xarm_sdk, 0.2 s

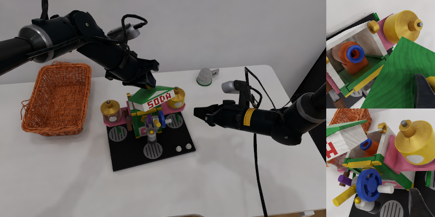R 375 -151 177, 59 66 -46, 42 -74 -53, 20. L 424 -11 258, 16 -54 -83, -34 -82 46, 17. Camera 8 -5 695, 60 -7 -80, -11 -99 0
right.set_servo_cartesian([374.9, -151.2, 177.5, -131.2, -45.4, -9.6])
right.set_gripper_position(171)
left.set_servo_cartesian([423.7, -11.4, 257.9, 150.9, -18.4, -12.8])
left.set_gripper_position(143)

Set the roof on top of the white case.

right.set_servo_cartesian([371.8, -151.2, 174.3, -130.8, -44.6, -9.7])
right.set_gripper_position(166)
left.set_servo_cartesian([447.1, -4.6, 237.7, 150.2, -23.6, -29.0])
left.set_gripper_position(0)
